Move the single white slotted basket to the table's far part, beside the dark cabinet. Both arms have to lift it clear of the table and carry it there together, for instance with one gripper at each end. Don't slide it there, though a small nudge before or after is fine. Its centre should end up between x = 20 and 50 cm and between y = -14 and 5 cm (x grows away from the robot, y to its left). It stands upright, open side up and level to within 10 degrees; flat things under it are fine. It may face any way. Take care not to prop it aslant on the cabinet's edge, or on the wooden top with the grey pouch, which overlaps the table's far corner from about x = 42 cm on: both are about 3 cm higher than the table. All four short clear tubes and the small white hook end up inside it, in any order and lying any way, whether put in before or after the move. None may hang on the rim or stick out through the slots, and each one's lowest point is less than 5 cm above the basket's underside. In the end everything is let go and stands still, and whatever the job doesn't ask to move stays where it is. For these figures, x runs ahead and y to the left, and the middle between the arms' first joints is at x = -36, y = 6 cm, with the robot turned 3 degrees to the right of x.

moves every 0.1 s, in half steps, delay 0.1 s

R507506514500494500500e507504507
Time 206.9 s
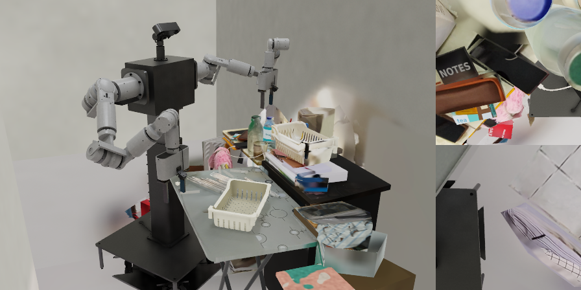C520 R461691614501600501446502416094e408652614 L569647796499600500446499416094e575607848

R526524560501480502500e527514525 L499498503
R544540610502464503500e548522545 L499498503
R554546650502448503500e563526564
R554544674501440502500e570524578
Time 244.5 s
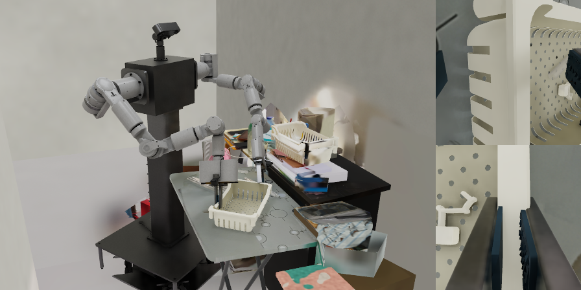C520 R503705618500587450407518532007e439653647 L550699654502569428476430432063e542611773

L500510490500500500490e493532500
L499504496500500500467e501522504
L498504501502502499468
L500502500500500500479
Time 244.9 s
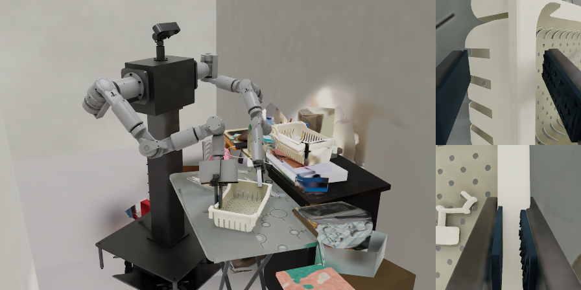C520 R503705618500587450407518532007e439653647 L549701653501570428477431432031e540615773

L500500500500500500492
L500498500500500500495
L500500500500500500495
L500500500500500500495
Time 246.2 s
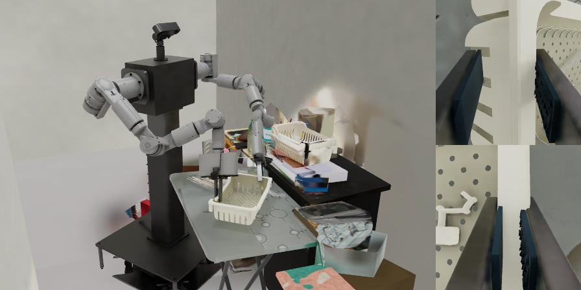C520 R503698618500587450407518532007e441650646 L549694653501570428477431432028e542608774

hold
R503488498500498500500 L501488502500498500500
R509478496500494500500 L503478505501496502500
R512476497500494500500 L506474505
R518486495500490500500 L506486508499494503500
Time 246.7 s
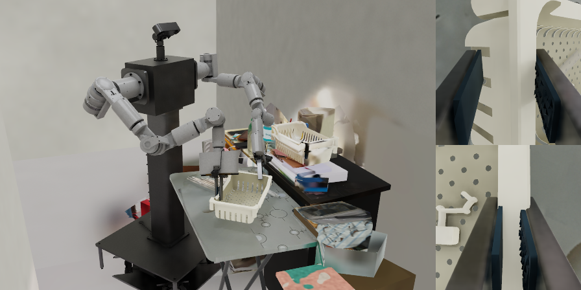C520 R505695618501587451406518529007e442649645 L549690654502570429478431431028e543605774

R526496492500486500500 L508496512501490504500
R529500492500486500500 L509500513501490504500
R517498496500494500500 L507498507
R517498496500494500500 L505498507501494502500
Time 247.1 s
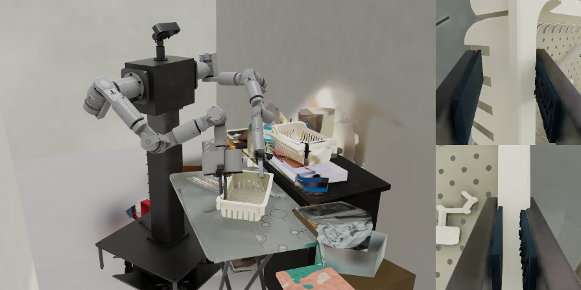C520 R509694616505587451404518521007e443647644 L551690657504571429484431430028e544601775

R523500494500488500500 L507498510502492503500
R527500494500486500500 L510498510501490504500
R518500495500492500500 L505500507499494503500
R517500496500492500500 L503500505499494503500
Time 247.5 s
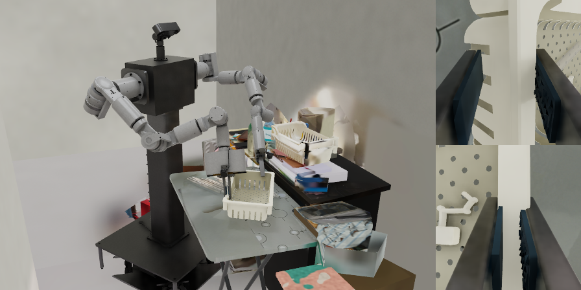C520 R514694615509587451402517514007e444645644 L552690659507571430490431428028e544598775

R525500495500488500500 L507498507499492503500
R527500494500486500500 L507498510499492503500
R518498495500490500500 L505498507499494503500
R519500496500492500500 L506500505499494503500
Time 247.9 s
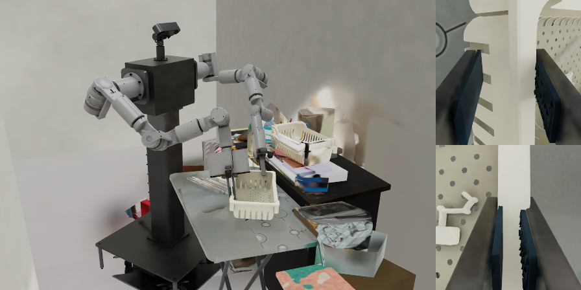C520 R518694614512587452402517506007e444644644 L553690660508571430496431428028e544596775

R525500495500488500500 L507500507501492504500
R527498494500488500500 L507498507501490504500
R519500496500492500500 L503498505499492503500
R518500498500492500500 L503498505499494503500
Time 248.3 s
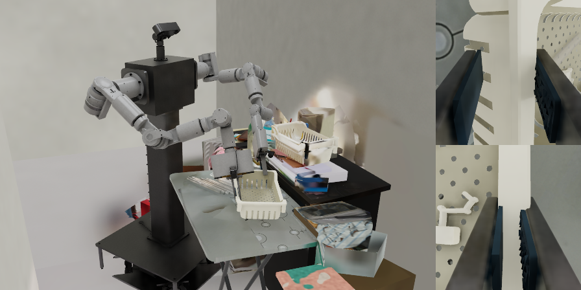C520 R524694613516587454402517498007e445642643 L554690662511572431502431428028e543594775

R524500496500488500500 L506498505499492503500
R528498495500486500500 L507500507499492503500
R522498497500490500500 L506500505499494503500
R522500497499492498500 L505498504499494503500
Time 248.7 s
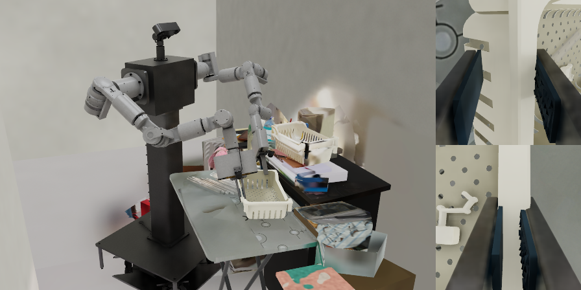C520 R529694612520587455402517490007e447640643 L555690663513572432507431428028e542592774

R525500495500490500500 L505498504499492503500
R527500496500488500500 L505500504499490503500
R521498498500490500500 L505500504499492503500
R518508498500492500500 L502508503
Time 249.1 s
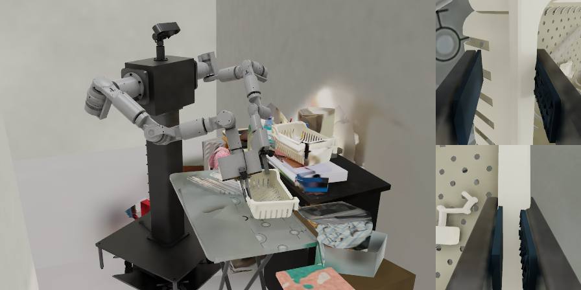C520 R533695611523587457403517482007e448638644 L556690664515572432513431429028e542591774

R518518498500492500500 L504518502499496503500
R513516498 L504518502
R507518500 L501520502
R504524499500498500500 L500524500500498500500
